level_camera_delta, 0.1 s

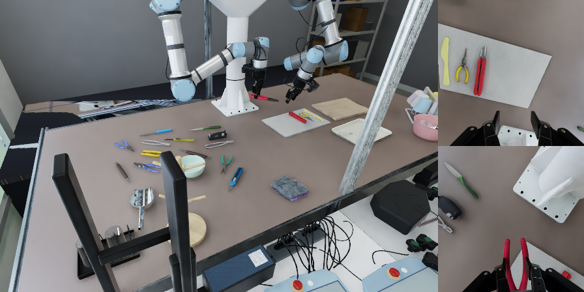R 231 592 1414, 0 100 0, 48 0 88, 38. L 432 614 1398, -22 95 24, -73 0 -68, 60. Camera 789, 0 56 83, 100 0 0

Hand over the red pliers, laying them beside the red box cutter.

R500500500500500500463 L420410476501475501499
